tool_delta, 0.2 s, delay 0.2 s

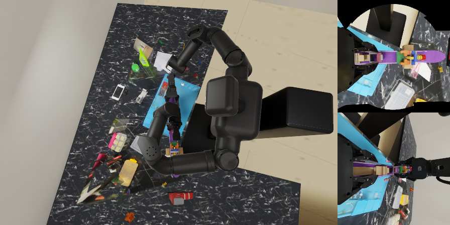R 23 1187 240, 6 48 -87, -100 0 -8, 48. L 32 1171 109, -4 98 -20, -100 -5 -6, 39. Camera 1259, 0 98 19, 100 0 0

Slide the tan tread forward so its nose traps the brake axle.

R507500493499518502499 L500501504494512499493
